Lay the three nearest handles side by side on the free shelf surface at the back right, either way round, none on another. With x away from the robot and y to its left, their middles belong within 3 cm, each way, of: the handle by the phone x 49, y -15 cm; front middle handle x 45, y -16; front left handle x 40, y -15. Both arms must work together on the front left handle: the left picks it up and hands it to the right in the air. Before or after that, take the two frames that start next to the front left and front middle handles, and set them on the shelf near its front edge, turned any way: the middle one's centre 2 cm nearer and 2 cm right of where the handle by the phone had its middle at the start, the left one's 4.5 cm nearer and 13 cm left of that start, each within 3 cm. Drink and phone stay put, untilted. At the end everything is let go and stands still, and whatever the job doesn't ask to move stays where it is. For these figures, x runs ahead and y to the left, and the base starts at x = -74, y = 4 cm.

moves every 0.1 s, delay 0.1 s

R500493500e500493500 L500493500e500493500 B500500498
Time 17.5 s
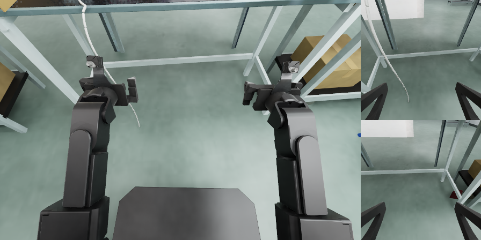C561 R559597335500535593600498500099e569608218 L447595338503535594600500497099e433608222

R501485500e500486500 L501485500e500486500
R501478500e500479500 L501478500e500479500
R501473500e500474500 L501473500e500474500
R501469500e500470500 L501469500e499469500
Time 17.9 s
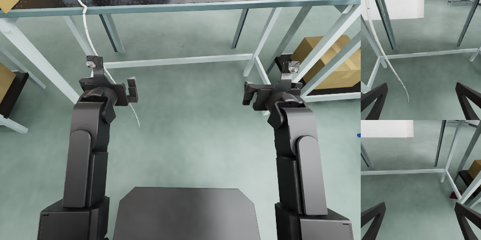C561 R559596335500535593600498500099e569607218 L447594338503535594600500497099e433607222

R501465500e499466500 L501464500e499466500
R501462500e499462499 L501461500e500462500
R501458500e499458498 L501456501e500458499
R501456501e499454498 L500455502e500454498
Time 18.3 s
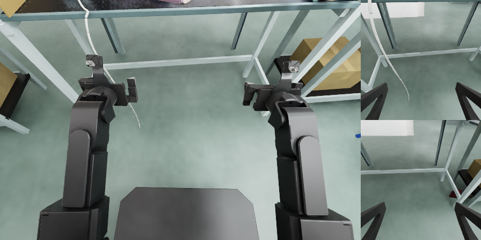C561 R564596335500537593600498500099e575607219 L453593338503536593600500497099e438607223

R501455502e499450497 L500456501e500450496
R501456502e499446495 L500456501e500446494
R501456502e499442493 L501456501e501442492
R501457501e498438491 L501456501e501438491
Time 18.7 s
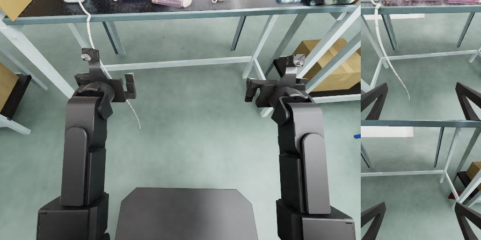C561 R565591337500537593600498500099e576607223 L453589340502536593600500498099e439607227

R500456501e497434489 L501456501e502434489
R500463501e496437487 L502463501e502437487
R500470501e496441485 L502470501e503440485
R501470500e496437483 L502469501e503437484
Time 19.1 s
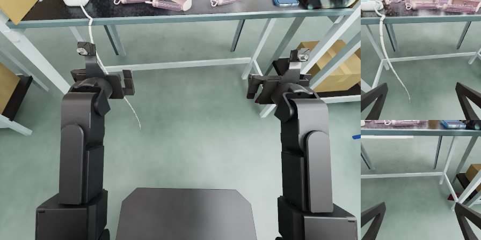C561 R563586340501536593600498500099e575605228 L451584344502535594600500498099e437605231

R501473500e496440484 L502473500e503440484
R500469500e496436484 L502468500e503436484
R501473500e496439484 L502472500e503439484
R501468500e496435483 L502467500e503435484
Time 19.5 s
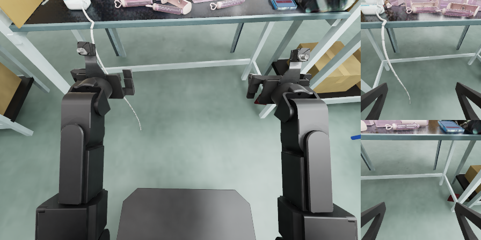C561 R563585336500536593600498501099e576604223 L451583338501535594600500499099e438604226

R501472500e495438483 L502471500e503438484
R501474500e495441483 L502473501e503441484
R501470500e495437483 L502470501e503437484
R502473500e495440484 L502473500e503440484
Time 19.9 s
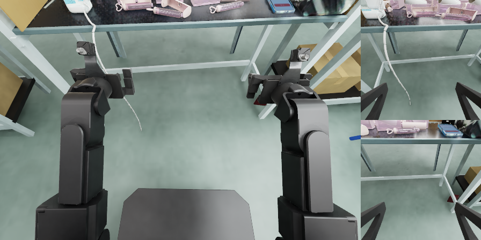C561 R562588336500536593600498500099e574608223 L450586339502535594600500498099e436608227

R501469500e495436484 L502468500e503436484
R502472500e495439484 L502471500e503439484
R501468500e495435483 L503467500e503435484
R502472500e495438483 L502471500e503438484
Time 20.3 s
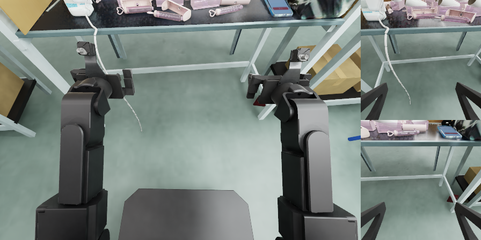C561 R563588336501536593600498500099e574607223 L450586340502535593600500498099e436607228

R501474500e495441483 L502473501e503441484
R501470500e495437483 L502470501e503437484
R502473500e495440485 L501473500e503440484
R501469500e495436484 L502468500e503436484
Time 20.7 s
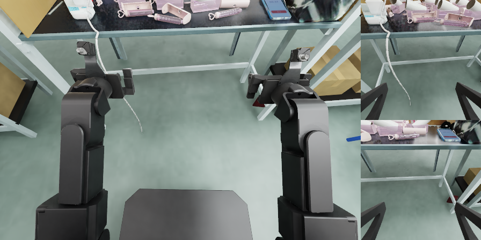C561 R563589335501536593600498500099e575608222 L451587339502535594600500498099e436608227

R502473500e495439484 L502472500e503439484
R501468500e495435484 L502467500e503435483
R501472500e495438484 L502471500e503438484
R501474500e495441483 L502473501e503441483
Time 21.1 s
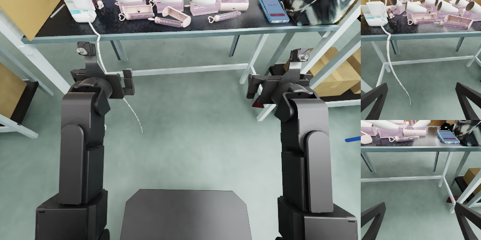C561 R564585335500537593600498500099e576604222 L452583338502536593600500498099e438604226

R501471500e495437483 L502470501e503437484
R501473500e495440484 L502473500e503440484
R501469500e495436484 L502468500e503436484
R501473500e495439484 L502472500e503439484
